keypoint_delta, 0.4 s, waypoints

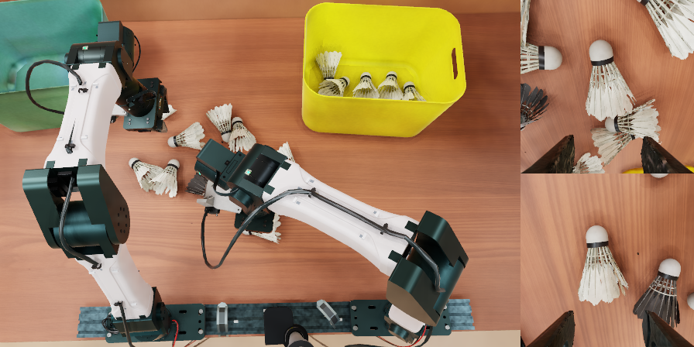R -15 772 178, -2 100 2, 13 -2 99, 41. L -214 772 378, 23 97 7, 4 -8 100, 40. Camera 908, -1 95 32, 100 1 0

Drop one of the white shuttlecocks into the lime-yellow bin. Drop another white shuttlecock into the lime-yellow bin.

R476548491518498497504502489 L478547510492505483513493493
